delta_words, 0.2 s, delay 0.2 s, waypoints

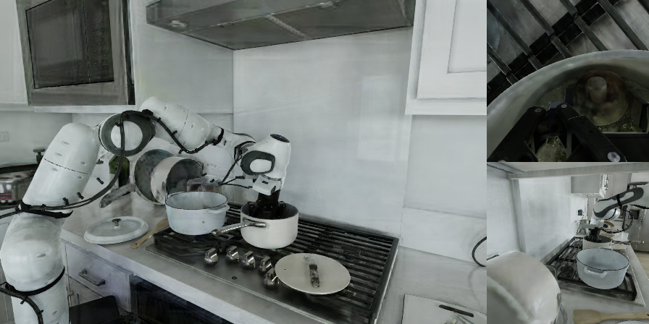R 74 413 1024, -15 96 25, 96 7 27, 55. Camera 489, 0 17 99, 100 0 0

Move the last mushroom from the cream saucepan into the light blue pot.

R right 0 tipaway 0 open 8
